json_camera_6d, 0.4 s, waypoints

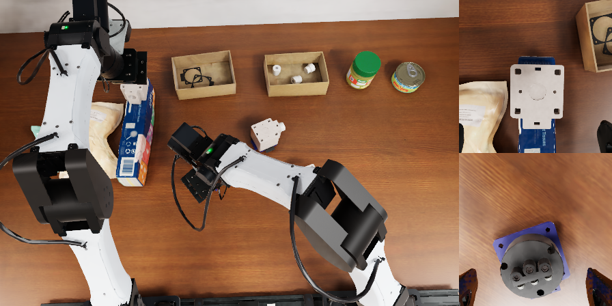R -48 60 907, -12 20 97, 77 -60 22, 75. L -235 -174 846, 2 2 100, 100 2 -2, 89. Camera 900, -1 -36 -93
{"right": {"position": [-0.048, 0.060, 0.907], "rotation": [-0.624, -0.777, 0.079, 0.772, -0.597, 0.220], "gripper": 0.075}, "left": {"position": [-0.235, -0.174, 0.846], "rotation": [0.021, -1.000, 0.017, 0.999, 0.021, -0.024], "gripper": 0.089}}

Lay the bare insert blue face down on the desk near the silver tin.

{"right": {"position": [-0.050, 0.060, 0.918], "rotation": [-0.624, -0.777, 0.078, 0.772, -0.597, 0.219], "gripper": 0.075}, "left": {"position": [-0.235, -0.174, 0.846], "rotation": [0.021, -1.000, 0.017, 1.000, 0.021, -0.024], "gripper": 0.090}}
